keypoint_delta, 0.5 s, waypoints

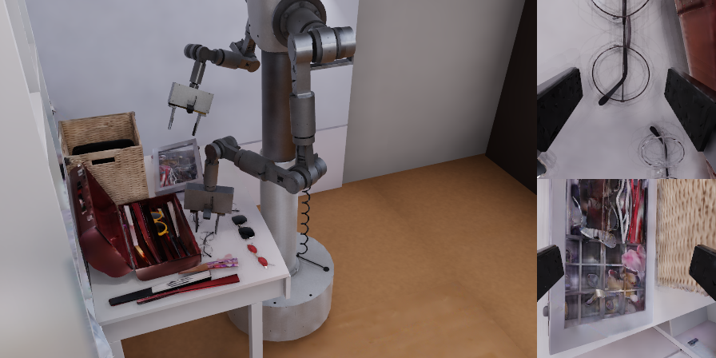R -350 1097 1959, -28 85 -45, -89 -41 -20, 94. L -221 1257 1526, -12 99 -5, -99 -12 1, 61. Base. Camera 1303, 0 56 83, 100 0 0

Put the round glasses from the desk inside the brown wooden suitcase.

R500500500 L496525499503499500494499500 B500500500
